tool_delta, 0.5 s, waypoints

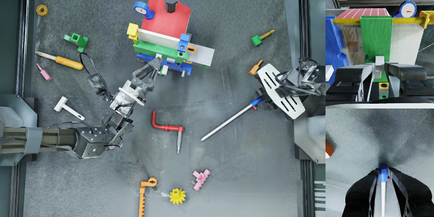R 278 701 81, -11 99 -7, 58 0 -82, 13. L -20 567 156, 51 -1 86, 1 -100 -2, 13. Camera 719, -1 100 8, 100 1 0

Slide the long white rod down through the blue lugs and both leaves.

R442449358525544465487 L500500500500500500487
